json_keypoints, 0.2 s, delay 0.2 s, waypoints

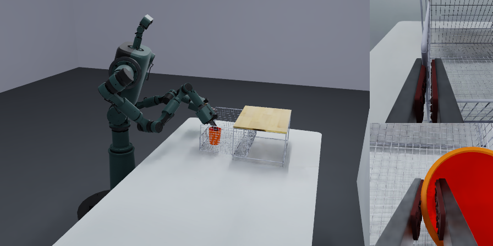R 614 -152 111, 57 -24 -78, -29 -95 8, 8. L 609 72 147, 91 -28 -30, -29 -96 0, 3. Base. Camera 499 -2085 855, -3 94 -34, 100 3 0
{"right": {"points": [544.7, -123.6, 205.1, 617.6, -139.1, 110.0, 609.6, -165.7, 112.3]}, "left": {"points": [499.3, 105.4, 182.3, 605.7, 61.2, 146.8, 612.3, 83.2, 146.8]}, "base": [0.0, 0.0, 0.000]}

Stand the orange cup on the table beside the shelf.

{"right": {"points": [539.6, -123.6, 269.2, 611.1, -142.2, 174.1, 605.5, -161.4, 175.8]}, "left": {"points": [499.3, 106.0, 181.6, 606.1, 62.7, 146.7, 612.0, 81.7, 146.9]}}
